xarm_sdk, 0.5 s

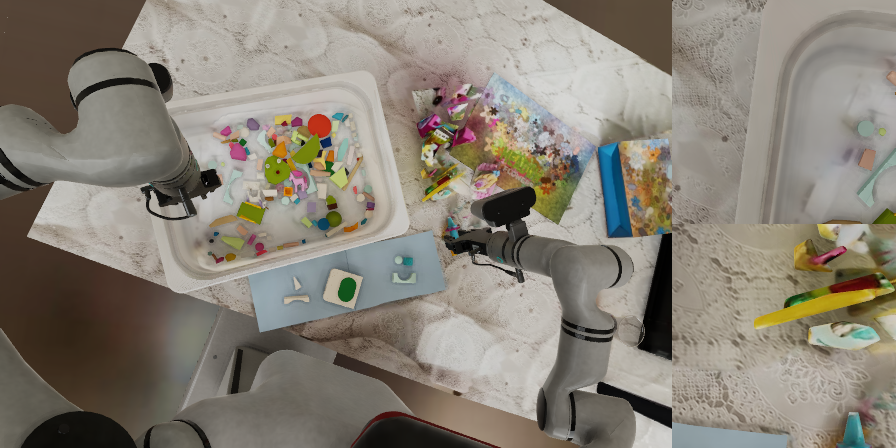R 360 -201 19, 10 10 -99, 68 -74 0, 30. L 226 290 133, -7 -4 -100, 70 -71 -2, 20. Camera 195 177 760, 12 -17 -98, 37 -91 20
right.set_servo_cartesian([360.0, -200.8, 18.9, -179.8, -8.0, 42.4])
right.set_gripper_position(394)
left.set_servo_cartesian([225.8, 289.9, 133.5, -178.8, 4.3, 44.4])
left.set_gripper_position(270)

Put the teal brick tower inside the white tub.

right.set_servo_cartesian([358.8, -200.7, 16.2, -179.8, -7.9, 42.9])
right.set_gripper_position(203)
left.set_servo_cartesian([226.0, 289.8, 133.6, -178.9, 4.2, 44.4])
left.set_gripper_position(262)
